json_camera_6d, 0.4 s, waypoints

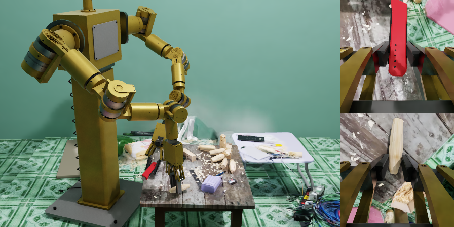R 25 321 1676, 7 92 39, 59 28 -76, 26. L -88 267 1823, -30 94 -16, -94 -26 22, 30. Camera 1207, 0 -94 -34
{"right": {"position": [0.025, 0.321, 1.676], "rotation": [0.804, -0.284, 0.523, 0.591, 0.275, -0.758], "gripper": 0.026}, "left": {"position": [-0.088, 0.267, 1.823], "rotation": [-0.163, -0.218, -0.962, -0.939, -0.264, 0.219], "gripper": 0.030}}

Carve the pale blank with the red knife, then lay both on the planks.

{"right": {"position": [0.027, 0.319, 1.676], "rotation": [0.803, -0.287, 0.523, 0.592, 0.275, -0.757], "gripper": 0.000}, "left": {"position": [-0.029, 0.267, 1.815], "rotation": [-0.266, -0.121, -0.956, -0.954, -0.109, 0.280], "gripper": 0.000}}
